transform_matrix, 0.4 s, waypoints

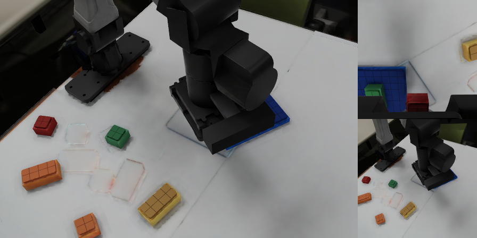R 267 -32 77, -3 1 -100, -45 -89 1, 29. Camera 557 -349 605, -45 42 -79, 78 61 -12
matrix: 0.893 -0.450 -0.032 0.267 -0.450 -0.893 0.009 -0.032 -0.032 0.006 -0.999 0.077; gripper: 0.029

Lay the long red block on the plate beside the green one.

matrix: 0.888 -0.459 -0.019 0.307 -0.459 -0.888 0.004 0.072 -0.018 0.005 -1.000 0.077; gripper: 0.022
